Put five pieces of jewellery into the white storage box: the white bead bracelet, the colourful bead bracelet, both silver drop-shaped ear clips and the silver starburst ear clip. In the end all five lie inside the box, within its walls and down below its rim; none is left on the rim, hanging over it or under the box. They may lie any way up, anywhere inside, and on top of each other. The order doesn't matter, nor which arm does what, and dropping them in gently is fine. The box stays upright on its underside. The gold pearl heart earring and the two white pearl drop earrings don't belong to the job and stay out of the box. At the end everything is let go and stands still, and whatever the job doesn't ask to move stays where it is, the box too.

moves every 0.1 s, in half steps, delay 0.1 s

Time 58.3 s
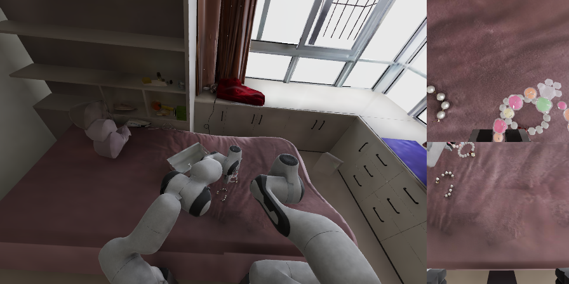C545 R574703363498600504600502497078e571621245 L536767434501600500550500586009e477665344

L407460522499512503500
L409460521499512503500
L409460521499512503500
L411462520499512503500
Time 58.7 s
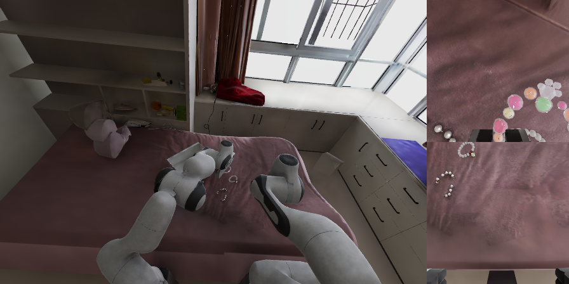C545 R574703363498600504600502497078e571621245 L523763441501600500555500584009e471662346

L411462520499512503500
L412462522499512503500
L412462522499512503500
L412462524499512503500
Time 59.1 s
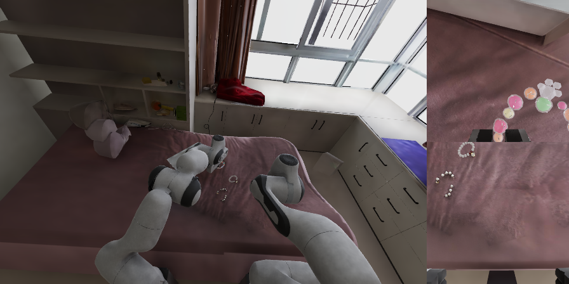C545 R574703363498600504600502497078e571621245 L511759448501600500559500581009e466660348

L413462526499512503500
L414462527499512503500
L417462528500512504500
L419460532500512504500
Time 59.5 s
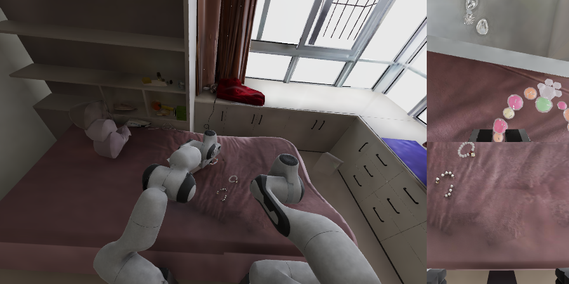C545 R574703363498600504600502497078e571621245 L498755454501600499563500578009e460658350

L420462533500512504500
L419464536499512503500
L419468539499512503500
L418482542499512503500
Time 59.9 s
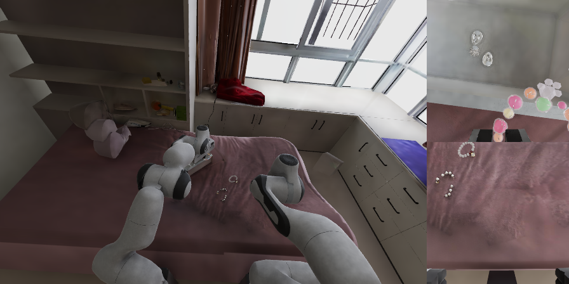C545 R574703363498600504600502497078e571621245 L486750460501600499567500574009e455658352

L419496543501512502500
L428524543502512503500
L434548542502512503500
L449572536499512503500
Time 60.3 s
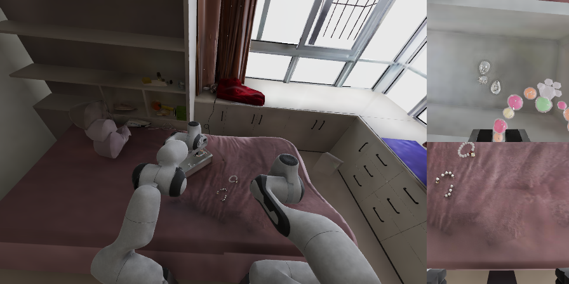C545 R574703363498600504600502497078e571621245 L473750465501600499571500571009e450661355

L461586533499512503500
L474592528502510503500
L484588525504508503500
L492568523505508502500
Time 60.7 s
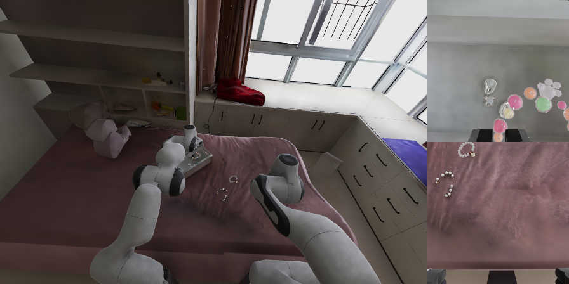C545 R574703363498600504600502497078e571621245 L467763468501600496574502568009e448669358

L496556521506506503500
L497546520508504502500
L499540519508502502500
L498534517508502502500
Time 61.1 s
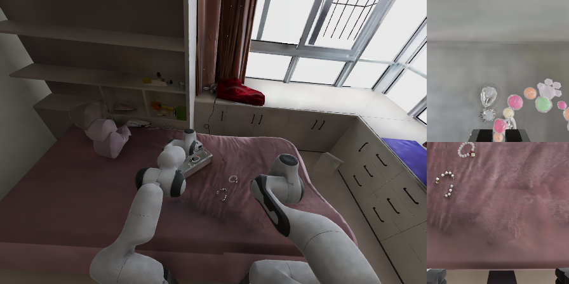C545 R574703363498600504600502497078e571621245 L467771468501600496575502566009e448675360

L500524516506502503500
L500520516506502503500
L499520514508502502500
L499520514508502502500
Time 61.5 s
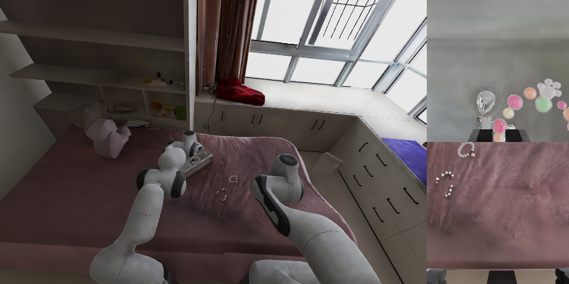C545 R574703363498600504600502497078e571621245 L467774469500600496575502566009e448678361

L498522513505502502500
L498524513505502502500
L500518512505502502500
L500514512505502502520
